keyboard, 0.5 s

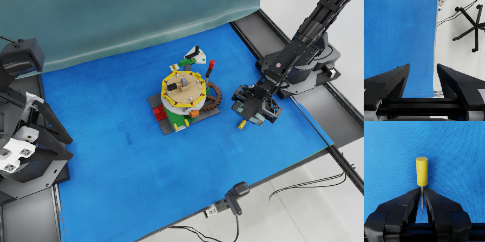R 242 625 340, -8 99 -10, -80 0 60, 4. L -198 348 127, 57 81 -13, 41 -42 -81, 37. Camera 646, 2 89 46, 100 -2 0

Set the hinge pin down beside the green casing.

R> f2 w1 x4
